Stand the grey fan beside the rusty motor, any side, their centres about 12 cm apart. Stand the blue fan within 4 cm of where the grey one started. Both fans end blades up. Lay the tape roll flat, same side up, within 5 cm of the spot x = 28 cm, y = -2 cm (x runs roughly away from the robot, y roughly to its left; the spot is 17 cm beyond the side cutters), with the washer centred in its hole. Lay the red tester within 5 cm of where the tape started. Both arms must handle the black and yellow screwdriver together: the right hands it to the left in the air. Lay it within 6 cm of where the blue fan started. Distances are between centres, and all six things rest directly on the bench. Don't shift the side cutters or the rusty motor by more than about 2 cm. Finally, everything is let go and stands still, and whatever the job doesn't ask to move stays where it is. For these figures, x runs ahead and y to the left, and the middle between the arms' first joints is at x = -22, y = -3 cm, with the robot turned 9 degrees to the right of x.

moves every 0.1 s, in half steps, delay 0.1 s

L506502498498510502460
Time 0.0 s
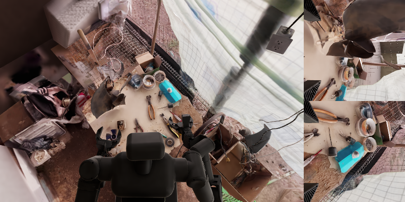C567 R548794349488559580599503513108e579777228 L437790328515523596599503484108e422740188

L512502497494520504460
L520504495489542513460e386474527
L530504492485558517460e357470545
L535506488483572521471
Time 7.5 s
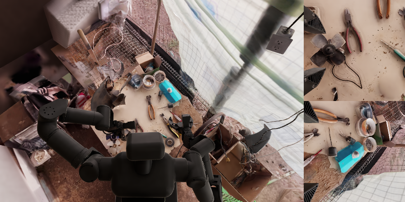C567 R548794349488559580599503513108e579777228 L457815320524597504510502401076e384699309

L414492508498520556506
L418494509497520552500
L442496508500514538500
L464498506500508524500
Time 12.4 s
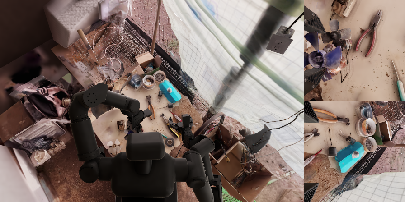C567 R548794349488559580599503513108e579777228 L474807314489598482574495433071e425686326

L594514470500454498490e444642532
L580522465496464496490e426686529
L562542460492474493490
L542552471496488494490
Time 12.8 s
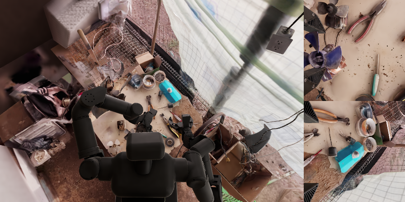C567 R548794349488559580599503513108e579777228 L492812309496598480592496461071e421709331

L515562489e500580498
L504566496e492588493
L505556490
L506542494
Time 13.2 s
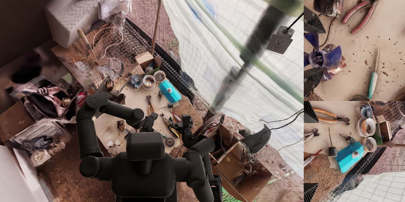C567 R548794349488559580599503513108e579777228 L493825308497598480593496463071e421724330

L504528498e493544490
L502518498e487544489
L508506493496500498524
L508500497498500498524
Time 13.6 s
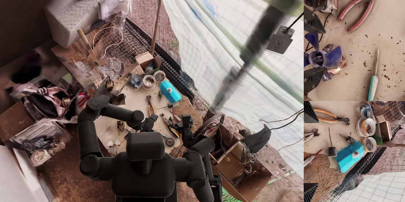C567 R548794349488559580599503513108e579777228 L493829308496598479593495463073e420731329

L504498502500500498521e494514494
L502498500500500498509e492514495
hold
hold
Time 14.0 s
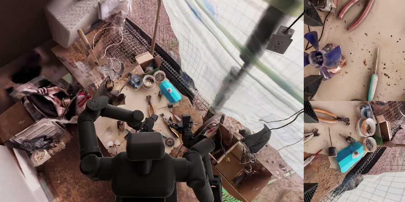C567 R548794349488559580599503513108e579777228 L494829308497598479593495463095e419732329

hold
hold
hold
R493508512498496498460 L500488500
R484514525496490496460 L500476500
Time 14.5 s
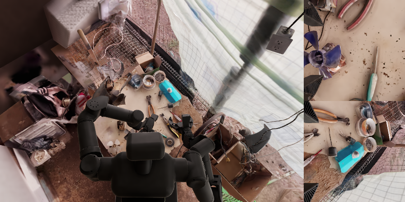C567 R547795350488560579599502514104e581777232 L494828308497598479593495463095e419731329

R473524546492482495460e542506593 L500448506502502498500
R464530560489476491460e554500621 L499426512
R457540585485468485460 L485432517515516485460e445464490
R442546602481462485464 L471450520526530472460e416468475
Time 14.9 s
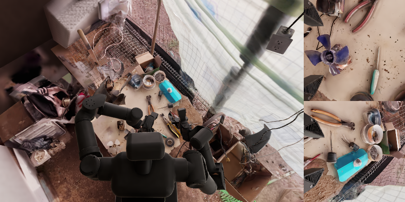C567 R540803360479568570595499530050e587776252 L493817310501599484590492457090e412726327

R437546614481460485477e540448690 L457460513528536464460
R437546614483460483490e534422684 L453462515532540462475
R445552612483458481500 L449462515534540462489
R443550614483458481500 L451462513534540462500
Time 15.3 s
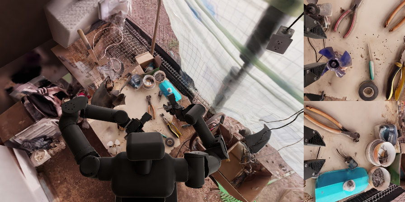C567 R526815381467580551582497558027e589766287 L484810313526596502570483431048e391721315

R445548612481460481500 L451462515534540462500
R443546610481460481500 L451462515532540464500
R454538595487468483500 L449462515532538464500
R467530580491474485500 L449464513534538462500
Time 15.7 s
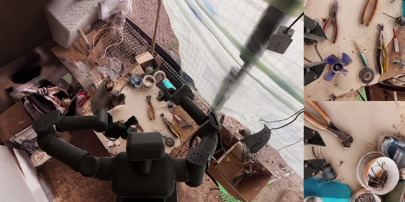C567 R514825401465589530562499578027e577750313 L475802317554583512541487410047e370719290

R478524556491482491500 L450468507530536464500e446500317
R487516543493488492500 L448470501528538466500e467498334
R495508522498494494500 L454482497523530477500e484496383
R501502508 L464496496513516485500e496498434
